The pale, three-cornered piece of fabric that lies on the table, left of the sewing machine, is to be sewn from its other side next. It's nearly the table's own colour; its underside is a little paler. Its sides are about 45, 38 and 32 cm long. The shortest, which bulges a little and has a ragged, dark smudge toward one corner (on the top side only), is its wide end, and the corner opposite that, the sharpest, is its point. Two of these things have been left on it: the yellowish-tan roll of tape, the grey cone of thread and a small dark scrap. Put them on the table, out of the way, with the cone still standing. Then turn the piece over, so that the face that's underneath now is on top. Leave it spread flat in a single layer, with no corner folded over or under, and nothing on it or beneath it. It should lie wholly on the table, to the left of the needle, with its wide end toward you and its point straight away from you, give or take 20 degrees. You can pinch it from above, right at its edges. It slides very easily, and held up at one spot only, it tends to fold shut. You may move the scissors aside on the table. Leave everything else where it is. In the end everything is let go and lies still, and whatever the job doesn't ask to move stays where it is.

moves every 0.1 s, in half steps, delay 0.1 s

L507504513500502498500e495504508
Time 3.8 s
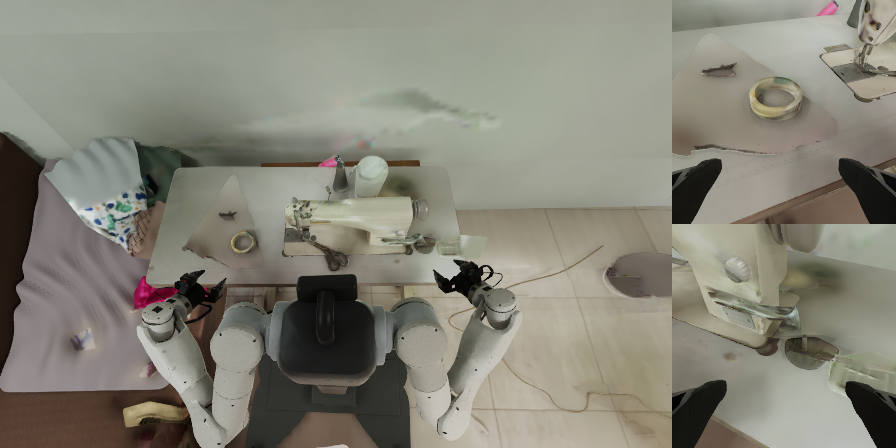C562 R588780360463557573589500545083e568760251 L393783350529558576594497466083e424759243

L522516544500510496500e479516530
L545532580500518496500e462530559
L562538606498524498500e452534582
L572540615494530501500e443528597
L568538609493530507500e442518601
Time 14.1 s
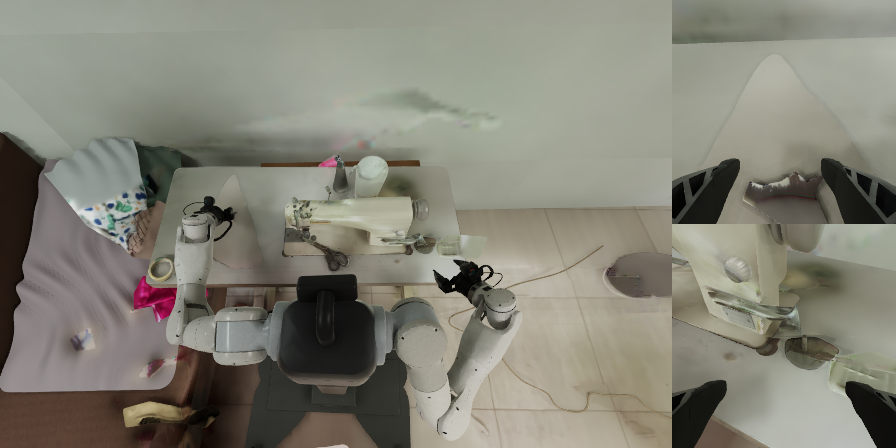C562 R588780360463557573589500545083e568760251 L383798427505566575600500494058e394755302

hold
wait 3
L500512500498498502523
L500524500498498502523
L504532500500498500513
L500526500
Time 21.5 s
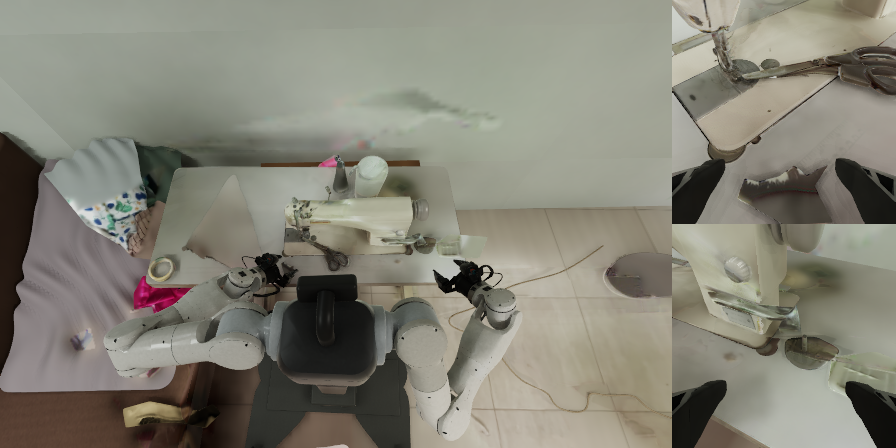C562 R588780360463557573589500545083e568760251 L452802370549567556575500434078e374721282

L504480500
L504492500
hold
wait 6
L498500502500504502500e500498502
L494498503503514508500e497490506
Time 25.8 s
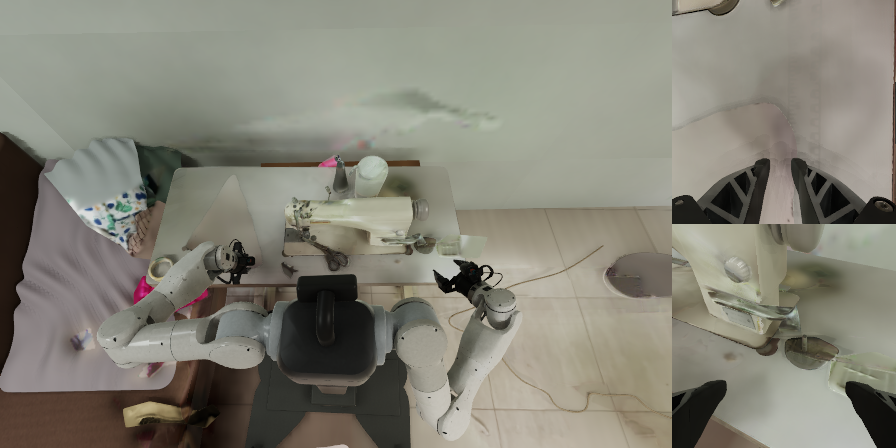C562 R588780360463557573589500545083e568760251 L414809370520594526503526404016e373717286

L500504498500500500484
L500502500500500500492
L500502498498500500492
L500502498498500500492
L500490498
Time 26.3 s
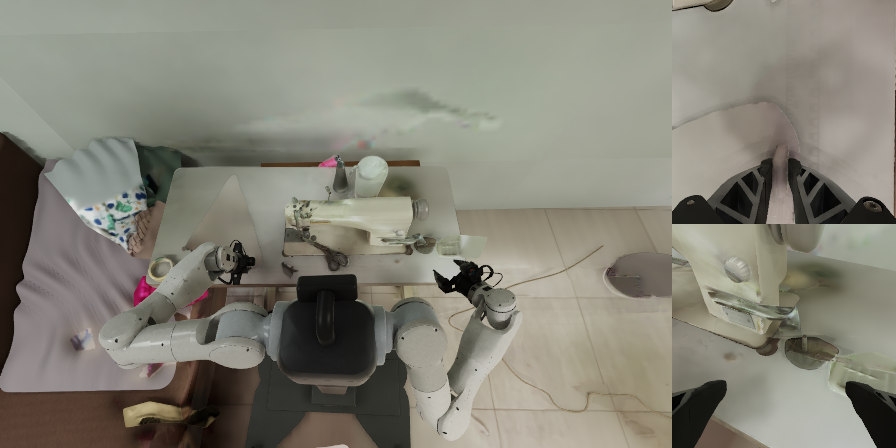C562 R588780360463557573589500545083e568760251 L414810370520595526503526403009e373717286

L500478498
L500470502
L502472500
L502472500e499422528
L500472498e504428522
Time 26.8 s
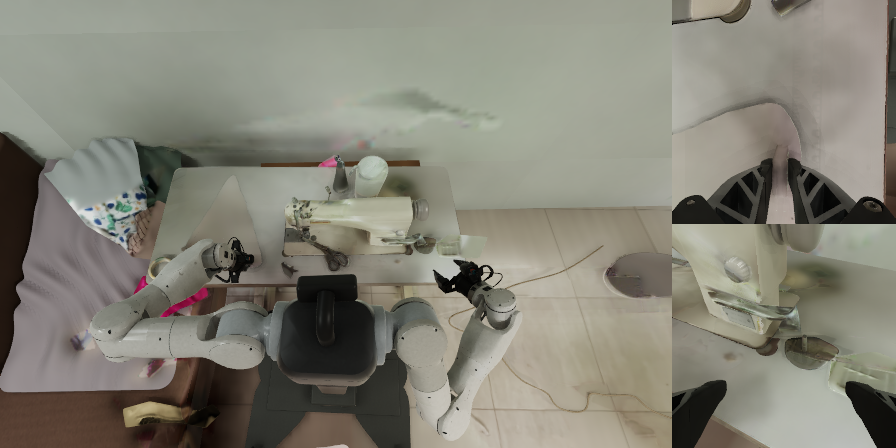C562 R588780360463557573589500545083e568760251 L414804370520595526504526403009e373708289

L500484498
L500496498
hold
hold
hold
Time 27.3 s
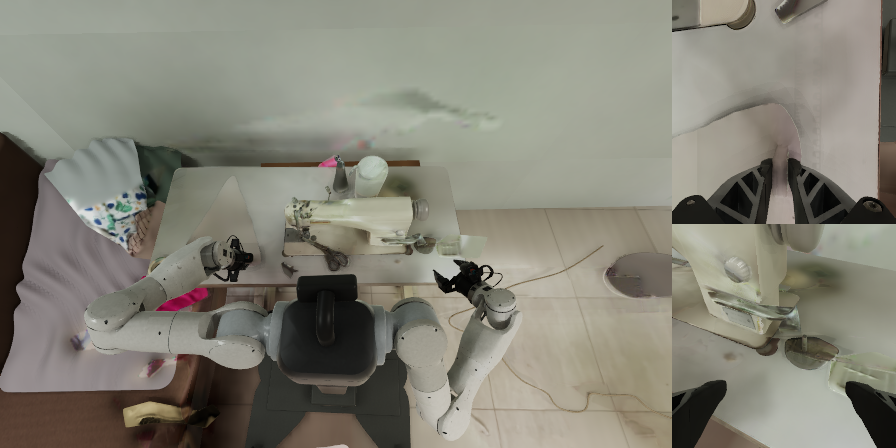C562 R588780360463557573589500545083e568760251 L414801370520595526503526403009e373700291

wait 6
L502500502500498498492e500498500
L505498507503494492492e500502498
L507496513503490488492e499508492
L510494521504486482492e499516492
L515490530506482474492e499522490
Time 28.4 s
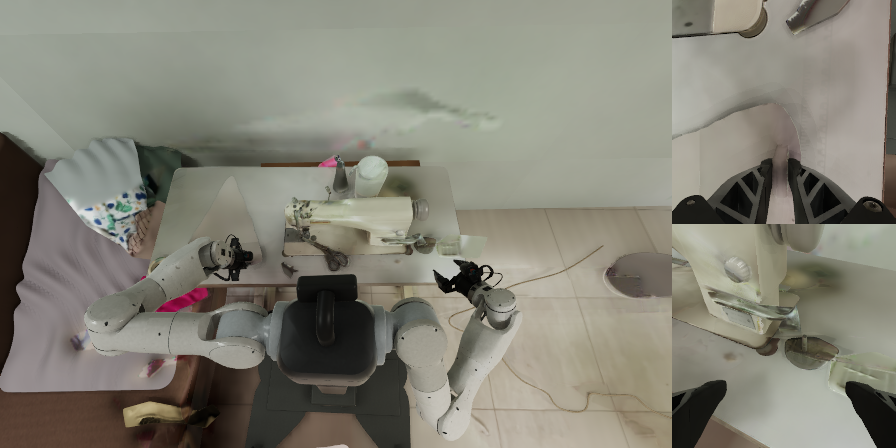C562 R588780360463557573589500545083e568760251 L416801372525593528509526404009e373701290

L519486538507476469492e499526488
L521480550507472465492e499532492
L523472560510472459492e501538494
L526464571514470455492e500540498
L522458582515466451492e504542504
